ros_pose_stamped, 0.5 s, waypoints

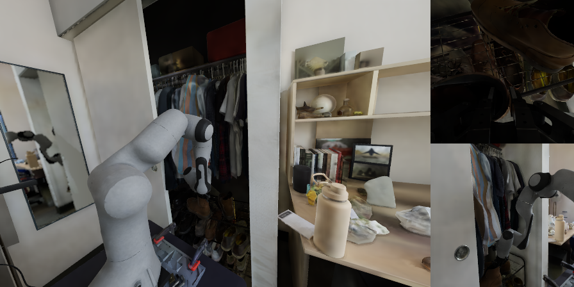R 576 145 -98, 46 -6 -88, -15 -99 -1, 17. Camera -133 -413 494, 84 52 -17, 52 -85 -7
pose: {position: {x: 0.5757, y: 0.1450, z: -0.0978}, orientation: {x: 0.968, y: -0.073, z: 0.240, w: 0.014}}
gripper: {position: 0.0169}

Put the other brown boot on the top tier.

pose: {position: {x: 0.5754, y: 0.1752, z: -0.0657}, orientation: {x: 0.922, y: -0.294, z: 0.252, w: 0.020}}
gripper: {position: 0.0001}
